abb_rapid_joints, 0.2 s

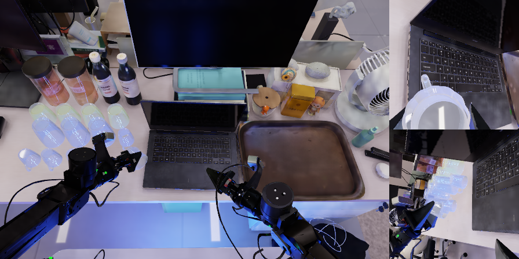R joints 30 44 22 6 -16 66, 241 -106 184, 66 70 -29, 6 -43 -90, 87. L joints -19 70 33 7 16 -38, 327 136 127, 67 -54 -51, -10 -75 66, 47. Camera -4 -29 847, 51 -3 -86, -1 -100 2
T_ROB_R: MoveAbsJ [30.3,43.8,22.0,6.0,-15.7,65.9], vmax, fine, tool0;
T_ROB_R: g_MoveTo 87.0;
T_ROB_L: MoveAbsJ [-19.1,70.1,32.8,7.2,15.7,-38.3], vmax, fine, tool0;
T_ROB_L: g_MoveTo 46.7;

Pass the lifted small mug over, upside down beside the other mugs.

T_ROB_R: MoveAbsJ [28.7,42.7,25.2,-2.9,-15.3,59.7], vmax, fine, tool0;
T_ROB_R: g_MoveTo 87.4;
T_ROB_L: MoveAbsJ [-20.3,70.8,33.7,5.4,6.1,-32.2], vmax, fine, tool0;
T_ROB_L: g_MoveTo 0.2;
